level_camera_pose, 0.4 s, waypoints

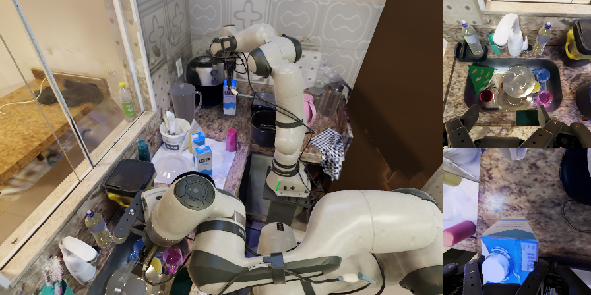R 54 750 1416, 3 100 -3, 12 3 99, 66. L -200 654 325, -45 88 14, 26 -2 97, 89. Camera 1031, 0 66 75, 100 0 0
R513688604503600497512503599066 L450664331455588514526498597089

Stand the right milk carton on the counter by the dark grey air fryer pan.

R512701610500600500512500599026
